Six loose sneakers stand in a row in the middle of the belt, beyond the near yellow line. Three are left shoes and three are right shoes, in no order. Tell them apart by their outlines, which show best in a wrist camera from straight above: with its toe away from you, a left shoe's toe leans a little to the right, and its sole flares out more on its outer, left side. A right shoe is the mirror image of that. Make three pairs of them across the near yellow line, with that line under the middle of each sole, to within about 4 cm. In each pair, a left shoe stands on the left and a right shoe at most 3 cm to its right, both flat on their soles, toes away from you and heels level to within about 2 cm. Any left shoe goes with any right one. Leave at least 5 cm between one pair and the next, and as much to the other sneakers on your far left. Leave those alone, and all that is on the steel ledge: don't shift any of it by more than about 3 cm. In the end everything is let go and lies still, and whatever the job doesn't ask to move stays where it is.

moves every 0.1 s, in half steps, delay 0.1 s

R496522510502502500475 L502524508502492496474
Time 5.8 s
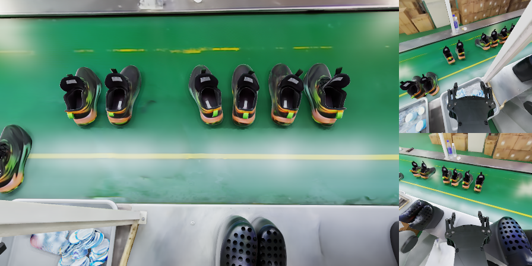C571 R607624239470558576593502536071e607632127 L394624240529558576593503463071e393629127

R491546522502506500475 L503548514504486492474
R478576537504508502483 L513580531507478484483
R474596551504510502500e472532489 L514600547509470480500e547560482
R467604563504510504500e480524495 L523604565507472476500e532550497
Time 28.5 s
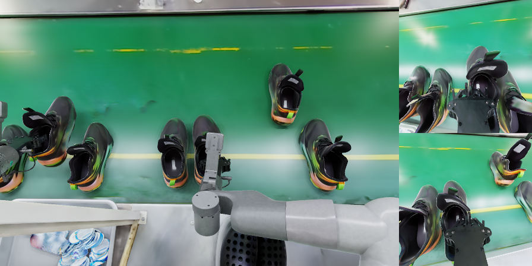C571 R507692296514572569599489492007e572614243 L364683307486576563599511509008e375619189

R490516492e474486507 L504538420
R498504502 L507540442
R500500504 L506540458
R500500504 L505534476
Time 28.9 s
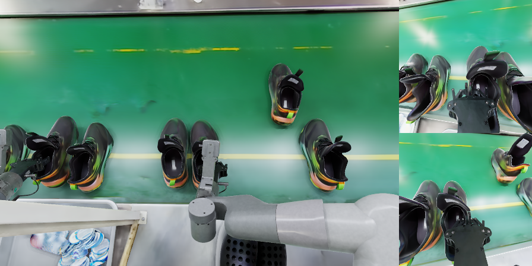C571 R506694295513571569599489492007e569612244 L364691294485576563599511509008e373615178

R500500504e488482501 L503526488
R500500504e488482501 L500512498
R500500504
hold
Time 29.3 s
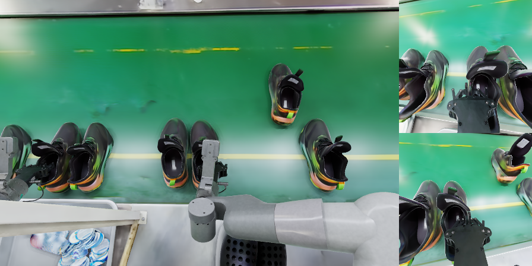C571 R506694295513571569599489492007e568610244 L365695293486577562599511509008e373615178

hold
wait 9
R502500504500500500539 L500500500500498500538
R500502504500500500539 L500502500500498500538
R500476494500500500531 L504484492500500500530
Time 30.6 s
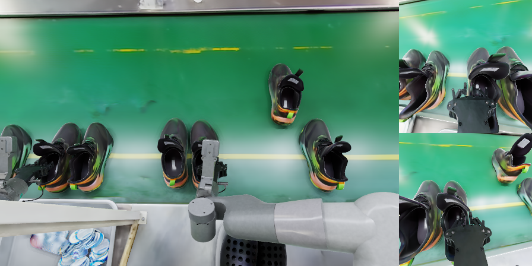C571 R506695295513571569599489492034e568609244 L364694293485576563599512510035e373615177

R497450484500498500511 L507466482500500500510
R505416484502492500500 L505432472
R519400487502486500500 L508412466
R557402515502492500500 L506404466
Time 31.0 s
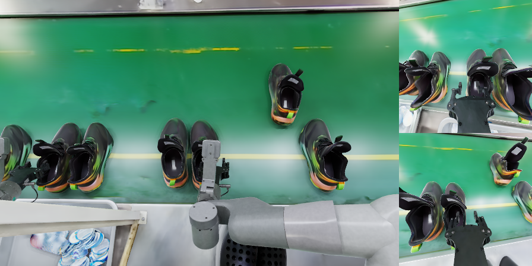C571 R507684292511572569599488496045e573604243 L366685289485576563599511510044e373611172

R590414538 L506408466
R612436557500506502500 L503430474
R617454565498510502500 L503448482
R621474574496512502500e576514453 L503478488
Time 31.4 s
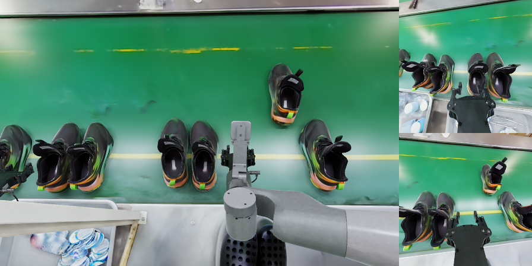C571 R525670299510572568599489497045e590596234 L367668284485576563599512510044e374607164

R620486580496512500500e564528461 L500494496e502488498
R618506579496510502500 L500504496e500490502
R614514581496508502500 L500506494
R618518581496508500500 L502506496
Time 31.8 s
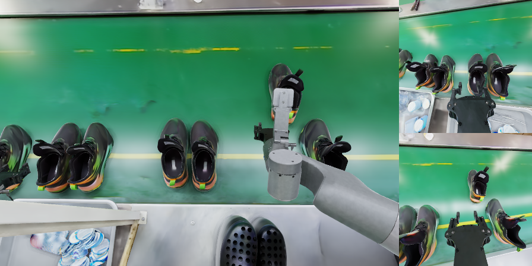C571 R551669318514575565599489492045e602600227 L367666283484575564599512510044e374605163

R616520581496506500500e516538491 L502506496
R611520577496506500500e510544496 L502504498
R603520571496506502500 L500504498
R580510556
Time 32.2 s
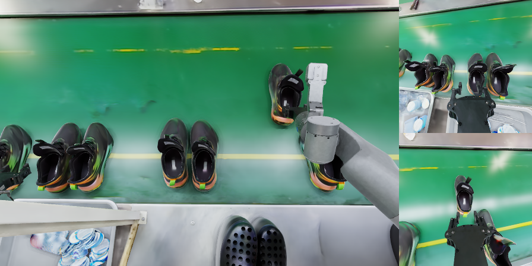C571 R570672332515576563599488490045e605604225 L367666283485576563599512510044e374605163

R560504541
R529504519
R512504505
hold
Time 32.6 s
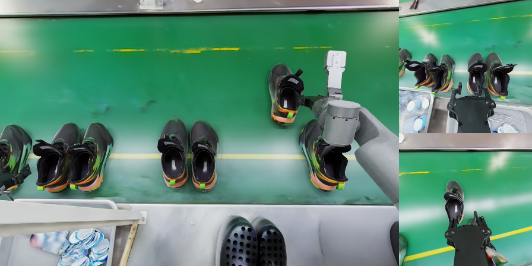C571 R581673339516576563599489489045e604605226 L367666283485576563599512510044e374605163

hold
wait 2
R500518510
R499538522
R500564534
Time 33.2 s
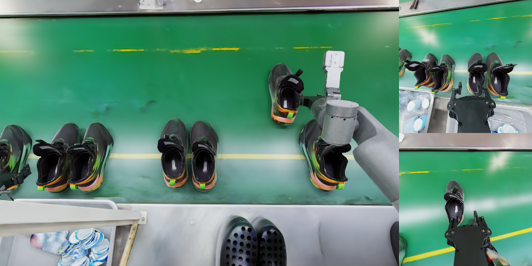C571 R580675341516576563599488489045e602606228 L367666283485576563599512510044e374605163

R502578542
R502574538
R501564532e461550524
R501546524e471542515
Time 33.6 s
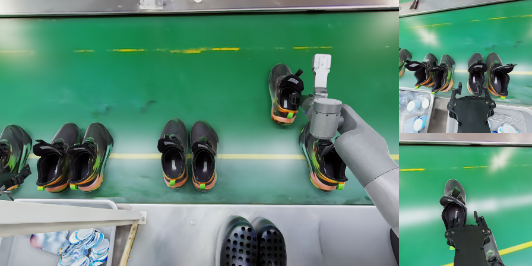C571 R581690350517576563599487489045e594614234 L367666283485576563599512510044e374605163

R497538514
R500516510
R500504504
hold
